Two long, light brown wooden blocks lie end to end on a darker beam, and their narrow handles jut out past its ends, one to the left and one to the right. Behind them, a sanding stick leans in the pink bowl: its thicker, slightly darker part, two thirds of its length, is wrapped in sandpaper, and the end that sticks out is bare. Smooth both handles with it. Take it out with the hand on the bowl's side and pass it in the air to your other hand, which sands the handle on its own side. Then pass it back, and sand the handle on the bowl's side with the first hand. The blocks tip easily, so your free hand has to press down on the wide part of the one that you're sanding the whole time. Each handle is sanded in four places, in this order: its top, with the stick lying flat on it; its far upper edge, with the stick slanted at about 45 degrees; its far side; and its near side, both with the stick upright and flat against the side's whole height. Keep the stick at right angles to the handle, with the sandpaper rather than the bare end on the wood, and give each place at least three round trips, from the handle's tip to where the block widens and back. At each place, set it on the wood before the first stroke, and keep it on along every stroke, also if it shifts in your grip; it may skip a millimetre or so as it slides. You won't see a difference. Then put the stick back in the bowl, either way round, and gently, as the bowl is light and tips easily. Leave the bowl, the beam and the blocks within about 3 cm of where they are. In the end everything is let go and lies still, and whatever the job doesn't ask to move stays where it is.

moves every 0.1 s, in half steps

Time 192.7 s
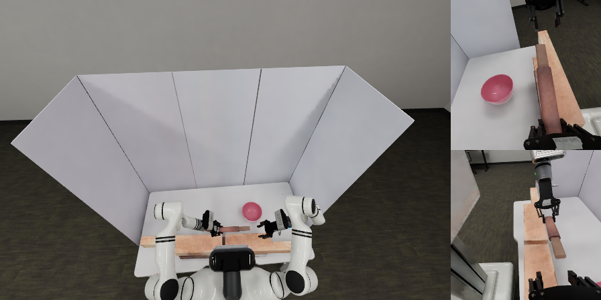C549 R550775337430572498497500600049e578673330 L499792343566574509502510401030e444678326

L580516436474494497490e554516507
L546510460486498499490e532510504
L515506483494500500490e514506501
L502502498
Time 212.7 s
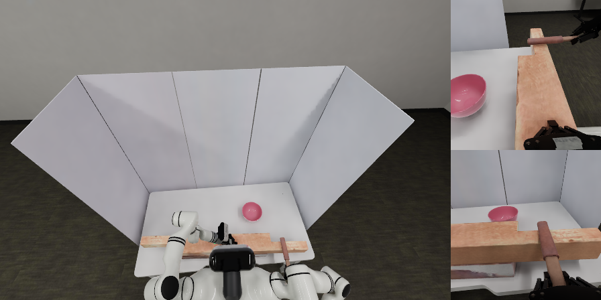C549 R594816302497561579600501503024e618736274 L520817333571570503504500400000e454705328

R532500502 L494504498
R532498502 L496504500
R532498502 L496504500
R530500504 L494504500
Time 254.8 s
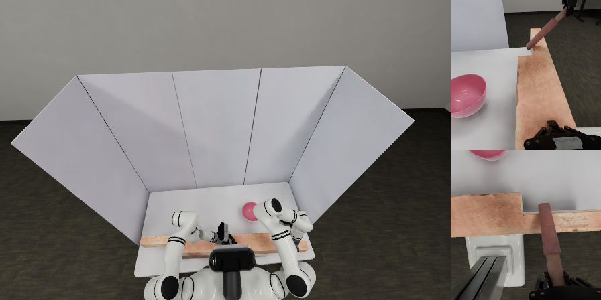C549 R589792311501598478600500503024e546680330 L520817333571570503504500400000e454705328

R482500499 L496504500
R484498499 L494504500
R486500499 L494504500
R488500501 L496504500
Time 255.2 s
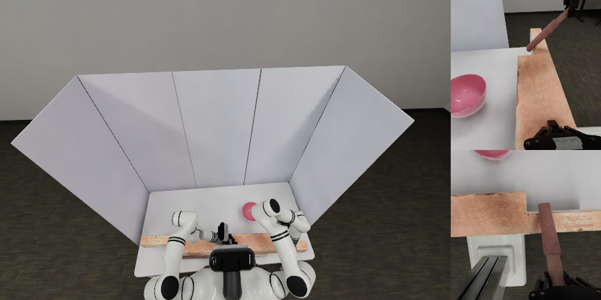C549 R586792311501598478600500503024e543679328 L520817333571570503504500400000e454705328

R490500501 L496504500
R488500499 L494504500
R488500497498498500490 L494504500
R490500499 L496504500
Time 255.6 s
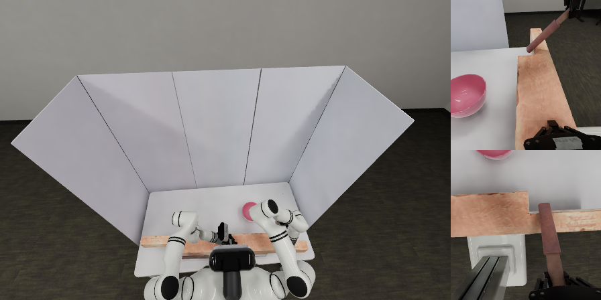C549 R584792311501597478600499502024e542679328 L520817333571570503504500400000e454705328

R492500500 L496504500
R490500499 L494504500
R490500499 L494504500
R490500497 L496504500
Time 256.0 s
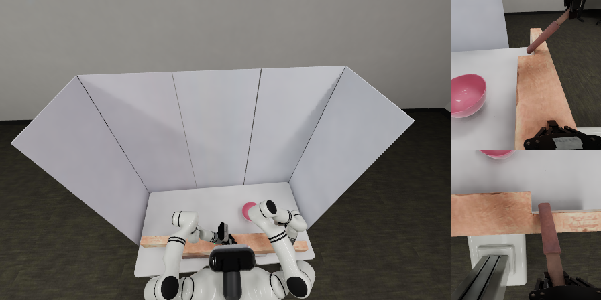C549 R583792311502597477600499503024e540679327 L520817333571570503504500400000e454705328

R490500497 L496504500
R490500499 L494504500
R490500499 L494504500
R490500499 L496504500
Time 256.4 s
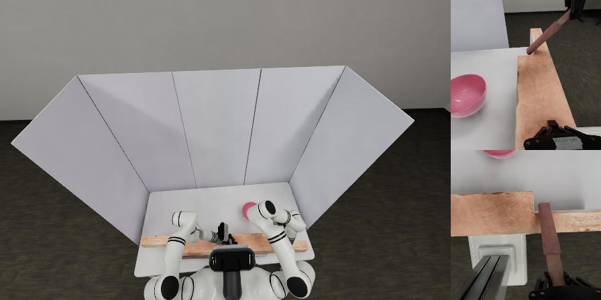C549 R582792311502597477600499503024e539679326 L520817333571570503504500400000e454705328

R492500500 L496504500
R494500498 L494504500
R494498498 L496504500
R496498500 L496504500
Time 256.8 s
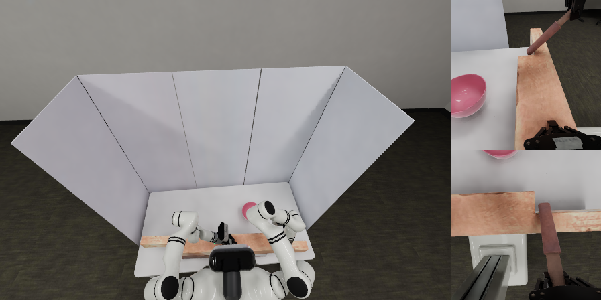C549 R581792311501597477600499503024e538679326 L520817333571570503504500400000e454705328

L494504500
L494504500
L496504500
L496504500
L494504500
L494504500
L496504500
L496504500
L494504500
L494504500
L496504500
R512502499 L496504500
R524502499 L494504500
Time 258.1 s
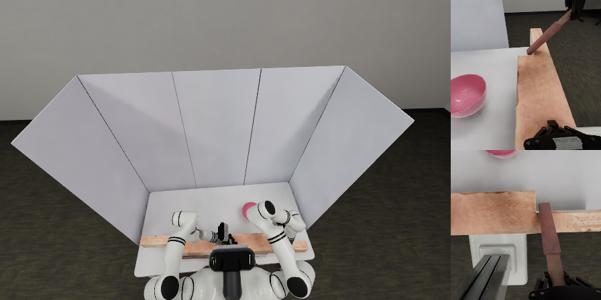C549 R582792311501597477600500504024e539679326 L520817333571570503504500400000e454705328

R532502500 L494504500
R530502498 L496504500
R530502498 L496504500
R532502498 L494504500
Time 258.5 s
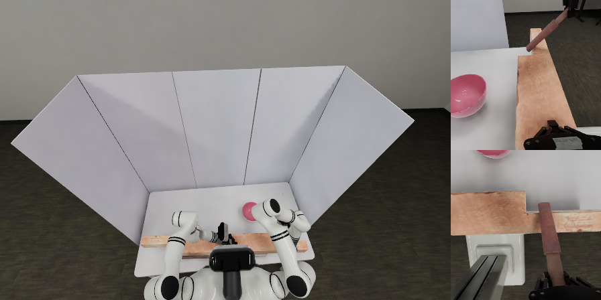C549 R588793311501597477600500504024e545679329 L520817333571570503504500400000e454705328

R532502498 L494504500
R522500497 L496504500
R522500497 L496504500
R528500500 L496504500
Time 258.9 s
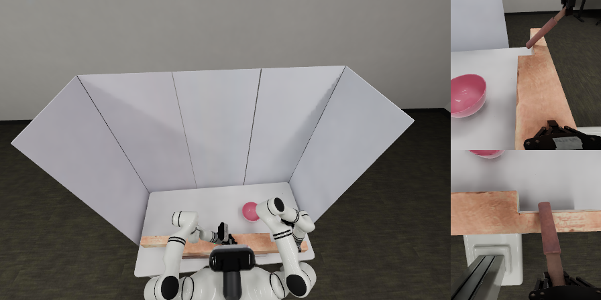C549 R592793311501597477600500504024e549680331 L520817333571570503504500400000e454705328

R532500500 L494504500
R530500500 L494504500
R530500498 L496504500
R530502498 L496504500
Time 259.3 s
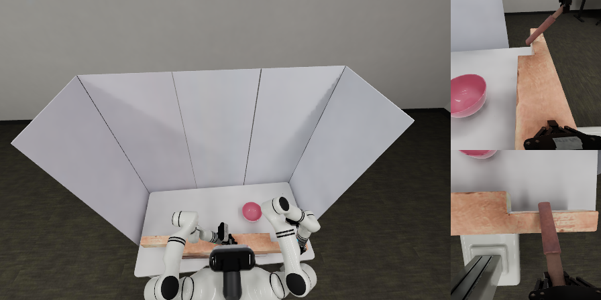C549 R599793311502597477600499504024e555681333 L520817333571570503504500400000e454705328

R530502498 L496504500
R530500498 L494504500
R520500497 L494504500
R520500499 L496504500
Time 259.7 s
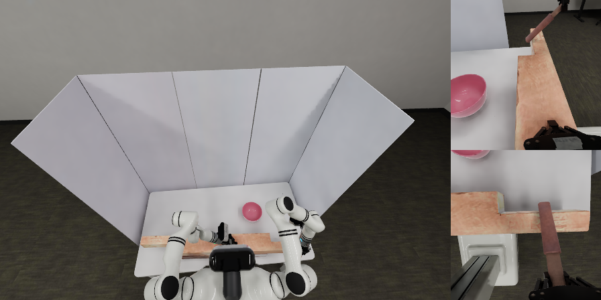C549 R604793311501597477600500504024e560682334 L520817333571570503504500400000e454705328

R526500499498502502490 L496504500
R532500498 L494504500
R532500498 L494504500
R532500498 L496504500
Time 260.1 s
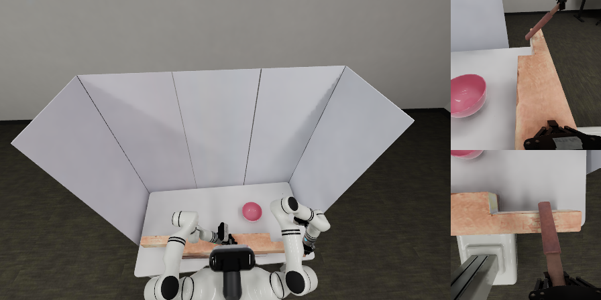C549 R610793312501597476600500504024e565683334 L520817333571570503504500400000e454705328

R532500498 L496504500
R530500498 L494504500
R530500498 L494504500
R520500497 L496504500
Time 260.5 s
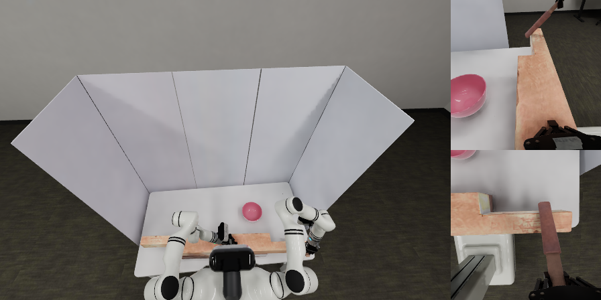C549 R615793312501597476600500503024e570685335 L520817333571570503504500400000e454705328

R522500497e512512503 L496504500
R528500498e518514501 L494504500
R530502496 L494504500
R530500498 L496504500
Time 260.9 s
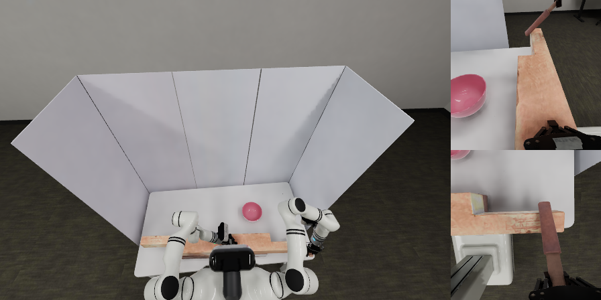C549 R620793312500597477600500504024e574687335 L520817333571570503504500400000e454705328

R532500498 L496504500
R532500496 L494504500
R532500496 L494504500
R532500496 L496504500
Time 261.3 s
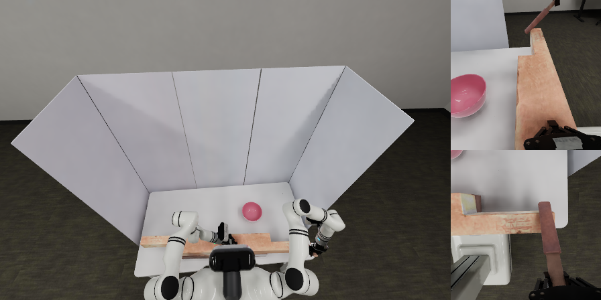C549 R626793312500597477600500504024e578688334 L520817333571570503504500400000e454705328

R522500497 L496504500
R498498496498502498490 L494504500
R480496497496500498490 L494504500
R482498499 L496504500
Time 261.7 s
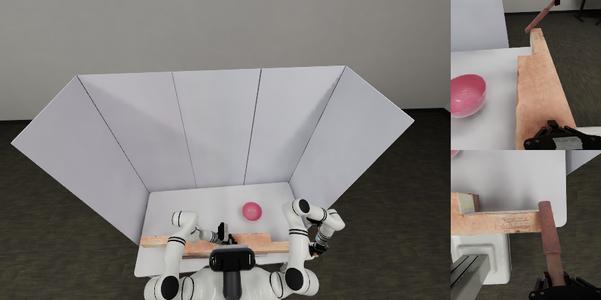C549 R626793312501597475600500503024e577688334 L520817333571570503504500400000e454705328

R482500499 L496504500
R476500497 L496504500
R470500498 L494504500
R470500498 L494504500
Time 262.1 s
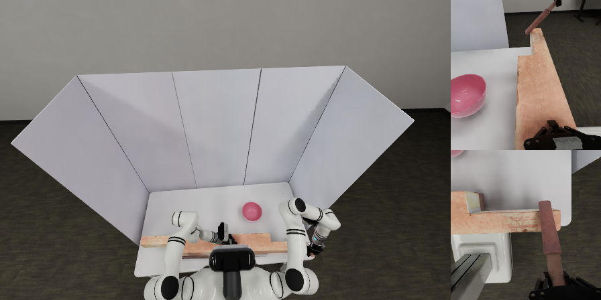C549 R621793311501597475600499503024e573687335 L520817333571570503504500400000e454705328

R470500498 L496504500
R470502500 L496504500
R470502500 L494504500
R478500499 L494504500
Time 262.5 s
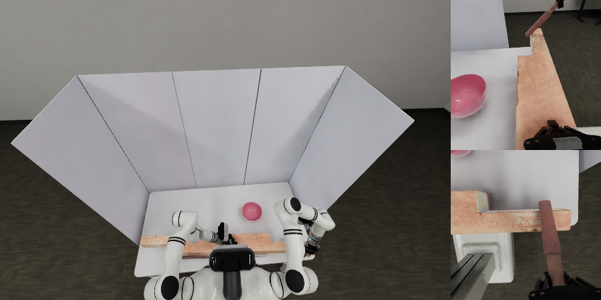C549 R615793311501597475600500503023e568686335 L520817333571570503504500400000e454705328

R478500499 L496504500
R474500501 L496504500
R470500500 L494504500
R472500500498500500490 L494504500
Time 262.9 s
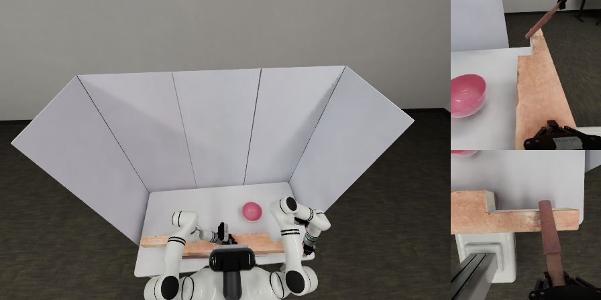C549 R610793311501597475600500503023e563685335 L520817333571570503504500400000e454705328

R472502498 L496504500
R470502498 L496504500
R470500498 L494504500
R476500499 L494504500
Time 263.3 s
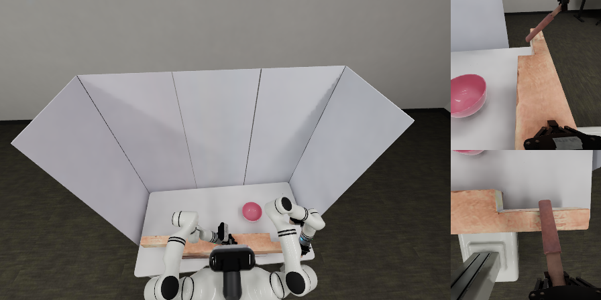C549 R604793311501596474600500503023e558685334 L520817333571570503504500400000e454705328

R478500499 L496504500
R474500499 L496504500
R470500498 L494504500
R472500498 L494504500
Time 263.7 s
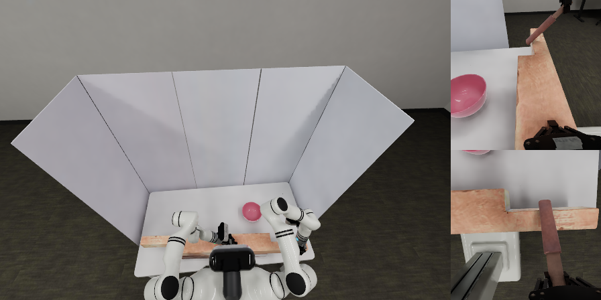C549 R598793311501596474600500503023e553684333 L520817333571570503504500400000e454705328

R472500500 L496504500
R472500500 L496504500
R472502498 L494504500
R478502499e474508493 L494504500
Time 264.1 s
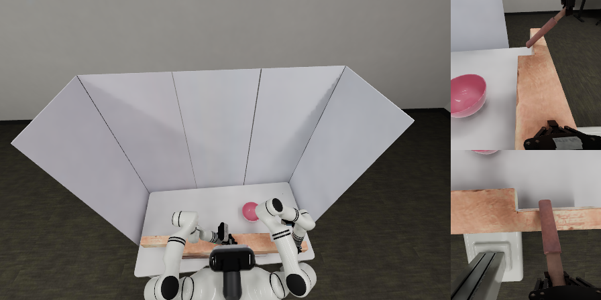C549 R593793311501597474600500503024e548683331 L520817333571570503504500400000e454705328

R478500499 L496504500
R474500499 L496504500
R470500498 L494504500
R472500498 L494504500
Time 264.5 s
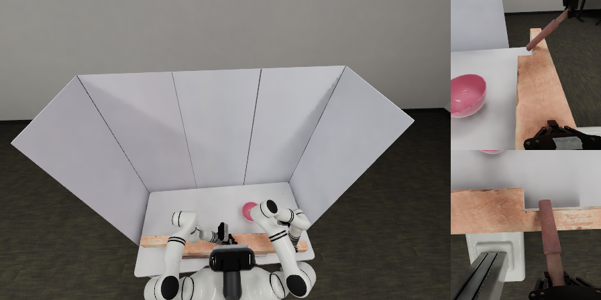C549 R587793310501596474600500503024e542684329 L520817333571570503504500400000e454705328

R472500498 L496504500
R472500498 L496504500
R470500498 L494504500
R476500499 L494504500
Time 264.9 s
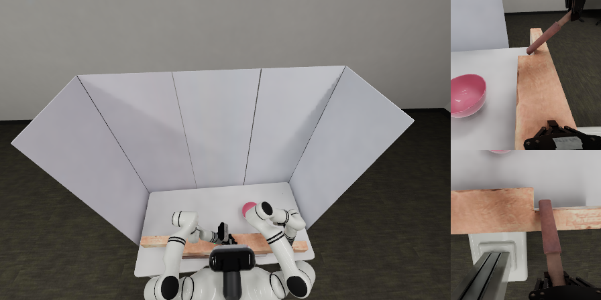C549 R581793310501596474600500503023e538683327 L520817333571570503504500400000e454705328

R502500498 L496504500
R522502499498500500490 L496504500
R530502500 L494504500
R530502498 L494504500
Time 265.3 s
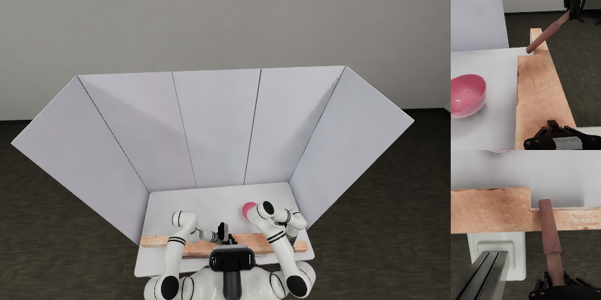C549 R585793310501596473600500504024e540684328 L520817333571570503504500400000e454705328

R530500498 L496504500
R532500498 L496504500
R532500500 L494504500
R530500500 L494504500
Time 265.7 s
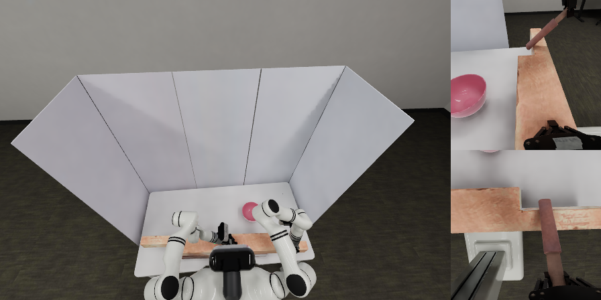C549 R590793310501596473600500504024e545685330 L520817333571570503504500400000e454705328

R530500498 L496504500
R524500497 L496504500
R524502499 L494504500
R528502500498502500490 L494504500
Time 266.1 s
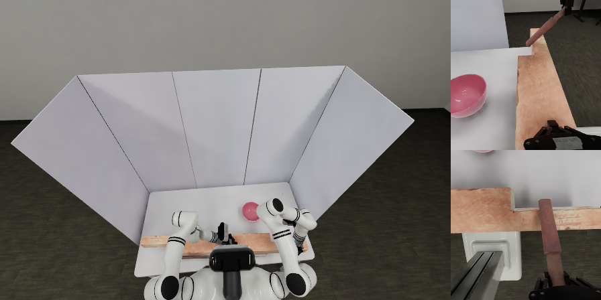C549 R596793311501596473600500504024e550685332 L520817333571570503504500400000e454705328

R530500498 L496504500
R530500498 L496504500
R530500498 L494504500
R532500498 L494504500
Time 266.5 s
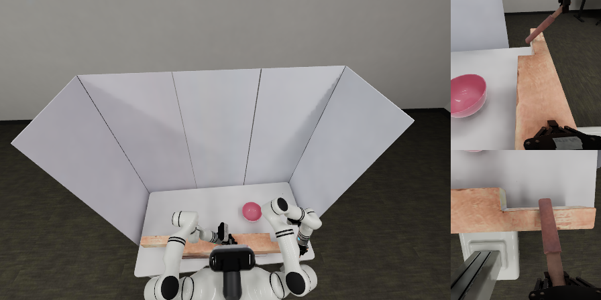C549 R602793311501596472600500504024e555687334 L520817333571570503504500400000e454705328

R530500498 L496504500
R524500497 L496504500
R524500499 L494504500
R528500500 L494504500
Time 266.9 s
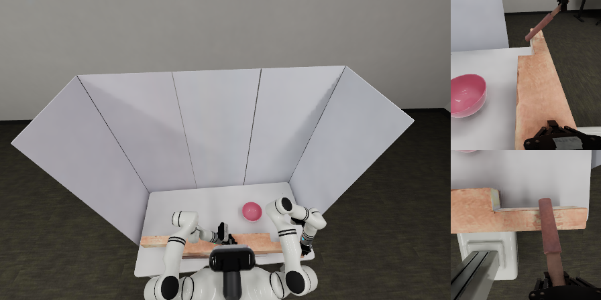C549 R607793311501596472600500504024e560687335 L520817333571570503504500400000e454705328

R532500498 L496504500
R532500498 L496504500
R532500498498502500490e526516503 L494504500
R530500498e526516503 L494504500
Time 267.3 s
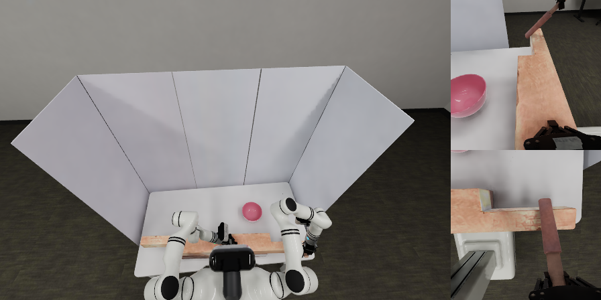C549 R613793311501596472600500503024e565689335 L520817333571570503504500400000e454705328

R528502498 L496504500
R526500497 L496504500
R526500495 L494504500
R528500498 L494504500
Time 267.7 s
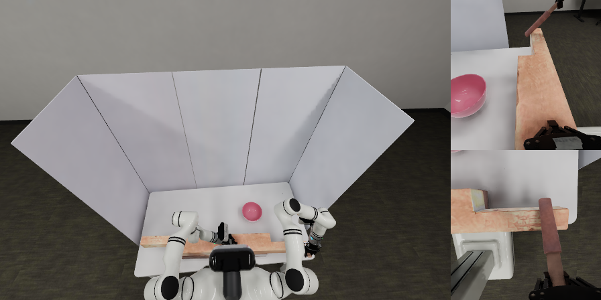C549 R617793311501596472600500503024e569691335 L520817333571570503504500400000e454705328

R532500498 L496504500
R532500496 L496504500
R532500496 L494504500
R532498496 L494504500
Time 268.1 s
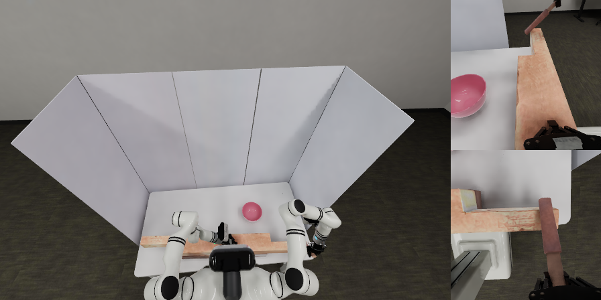C549 R624794311501596471600500503024e575692335 L520817333571570503504500400000e454705328

R532498496 L496504500
R526500497 L496504500
R502498498498500500490 L494504500
R480498497 L494504500
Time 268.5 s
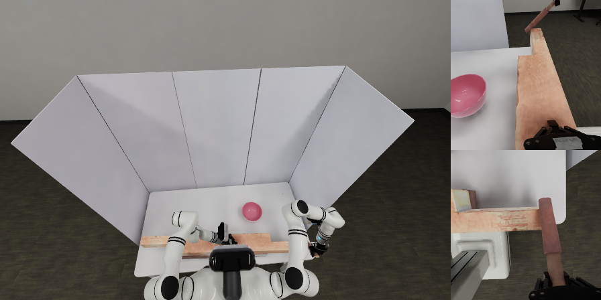C549 R628793311501596471600500503024e578693335 L520817333571570503504500400000e454705328

R470498498 L496504500
R470500498498500500490 L496504500
R470502500 L494504500
R470502498 L494504500
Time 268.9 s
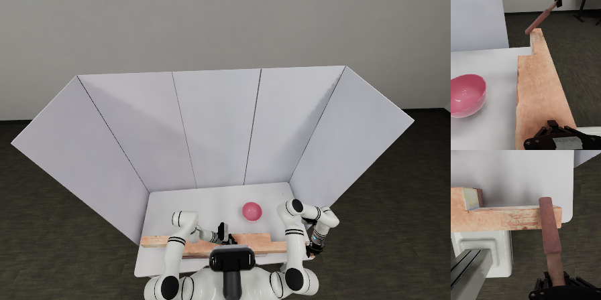C549 R621793311501595470600500503024e572692335 L520817333571570503504500400000e454705328

R470500498 L496504500
R470500500 L496504500
R470500500 L494504500
R478500501 L494504500
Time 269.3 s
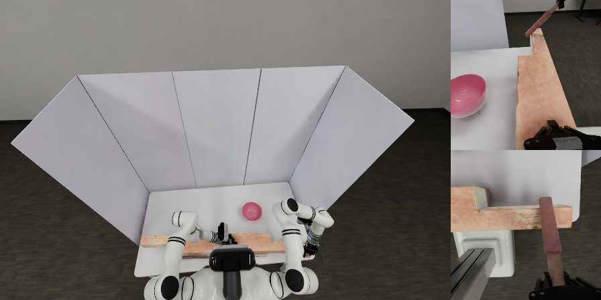C549 R615793311501595470600500503024e567691336 L520817333571570503504500400000e454705328

R478502499 L496504500
R474502499 L496504500
R470500500 L494504500
R472500500 L494504500
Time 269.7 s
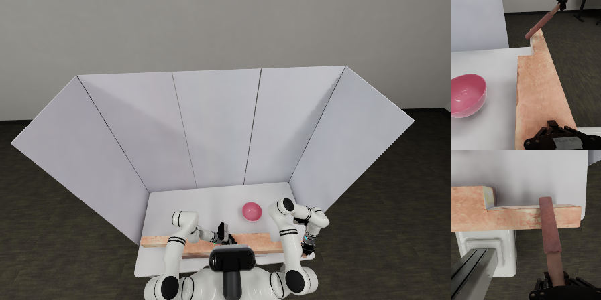C549 R609793310501595470600500503024e562690335 L520817333571570503504500400000e454705328

R472500500e468506498 L496504500
R470500498e468506496 L496504500
R470502498498500500490 L494504500
R476502499 L494504500
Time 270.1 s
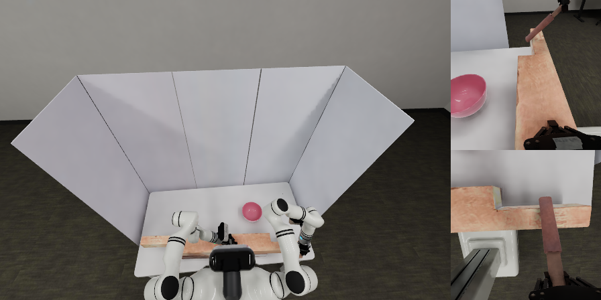C549 R604793310501595469600500503024e556690334 L520817333571570503504500400000e454705328

R476500499 L496504500
R474500499 L496504500
R470500498 L494504500
R472500498 L494504500
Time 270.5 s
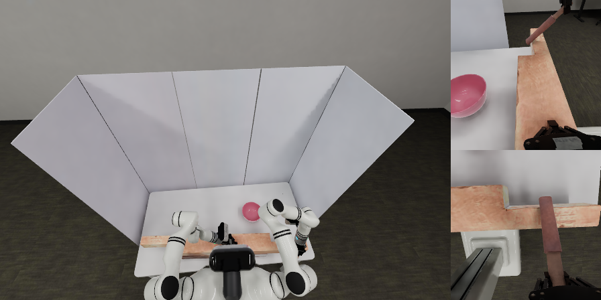C549 R598793310501595469600500503023e551690333 L520817333571570503504500400000e454705328

R472500498 L496504500
R472502500 L496504500
R470502500 L494504500
R478500499 L494504500
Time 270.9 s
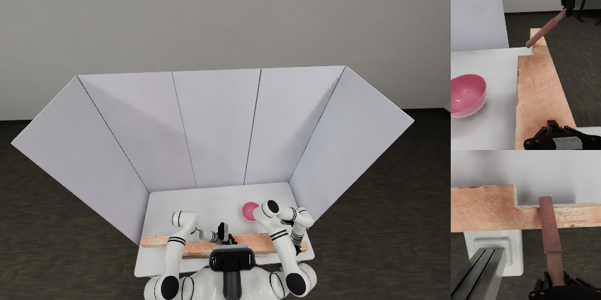C549 R592793310501595469600500503024e545689332 L520817333571570503504500400000e454705328

R478500499 L496504500
R474500499 L496504500
R472500498 L494504500
R472500498 L494504500
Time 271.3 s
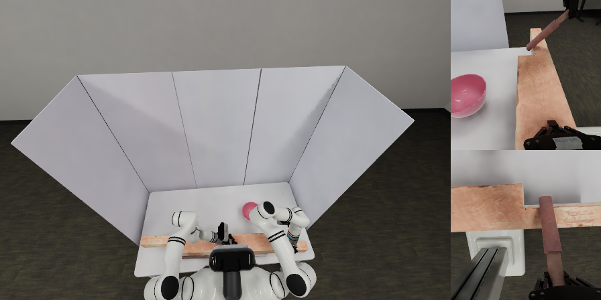C549 R587793310501595469600500503024e541689329 L520817333571570503504500400000e454705328

R470500498 L496504500
R470500498 L496504500
R472500500 L494504500
R478500501 L494504500
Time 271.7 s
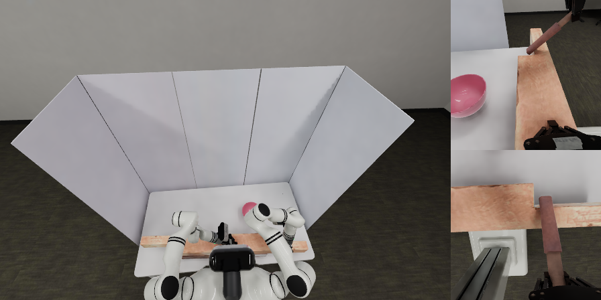C549 R581793309501595469600500503024e536688327 L520817333571570503504500400000e454705328

R500502498498500500490 L496504500
R520502497 L496504500
R520502497 L494504500
R520500497 L494504500
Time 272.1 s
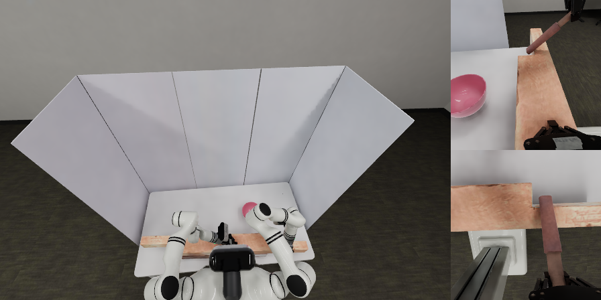C549 R583794309501595468600500503024e537689328 L520817333571570503504500400000e454705328

R526500499 L496504500
R532500500 L496504500
R532500500 L494504500
R532500500 L494504500
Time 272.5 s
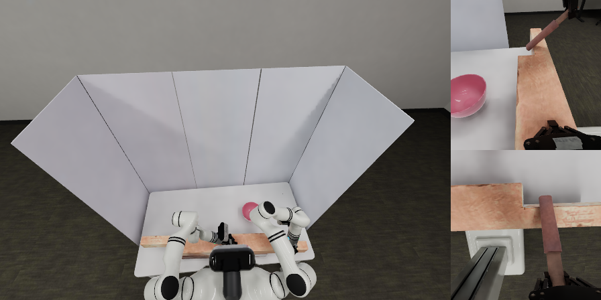C549 R589794310501595468600500504024e542689330 L520817333571570503504500400000e454705328

R530502500 L496504500
R530502498498500500490 L496504500
R526500497 L494504500
R526500497 L494504500
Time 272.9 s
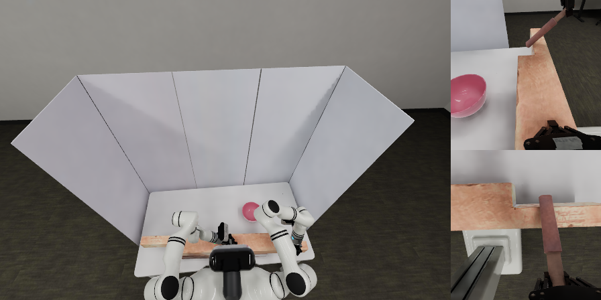C549 R595794310501595467600500504024e547690332 L520817333571570503504500400000e454705328

R528500500 L496504500
R530500500 L496504500
R530500498 L494504500
R530500498 L494504500
